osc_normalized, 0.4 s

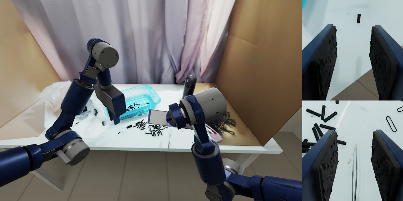R 483 -85 97, 62 -12 -77, -18 -98 0, 25. L 500 161 94, 0 1 -100, -73 -68 -1, 24. Base. Head 0 40. Camera 115 1 521, 77 0 -64, 0 -100 0

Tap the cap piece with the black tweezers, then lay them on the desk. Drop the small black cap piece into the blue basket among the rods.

[-0.027, -0.001, -0.108, -0.009, -0.060, -0.027, 0.43, -0.014, -0.004, -0.110, 0.011, 0.019, -0.048, 0.45, 0.000, 0.000, 0.000, 0.000, 0.000]
